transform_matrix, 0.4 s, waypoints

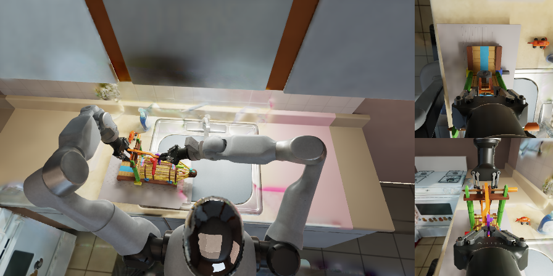R 389 260 236, 5 87 -50, 100 -6 0, 5. L 391 396 216, -1 -19 -98, 100 -1 0, 34. Camera -95 11 1228, 52 3 -85, 6 -100 1
right matrix: 0.025 0.998 0.052 0.389 0.498 -0.058 0.865 0.260 0.867 0.005 -0.498 0.236; gripper: 0.005
left matrix: 0.014 1.000 -0.005 0.391 0.982 -0.014 -0.186 0.396 -0.186 -0.003 -0.983 0.216; gripper: 0.034

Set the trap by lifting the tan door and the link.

right matrix: 0.022 0.999 0.047 0.388 0.499 -0.052 0.865 0.261 0.866 0.005 -0.500 0.236; gripper: 0.000
left matrix: 0.015 1.000 -0.010 0.392 0.980 -0.017 -0.196 0.394 -0.197 -0.007 -0.980 0.217; gripper: 0.000
